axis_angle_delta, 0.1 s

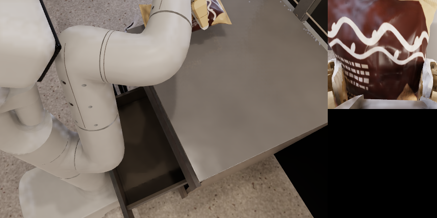R 604 179 80, 19 -7 -98, -1 -100 7, 125. Camera 227 -329 684, 18 36 -91, 89 -45 0

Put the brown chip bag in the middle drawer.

position: 0.1 -0.1 0.3; rotation: 0.52 -0.74 -0.43 0.5; gripper: 8.4
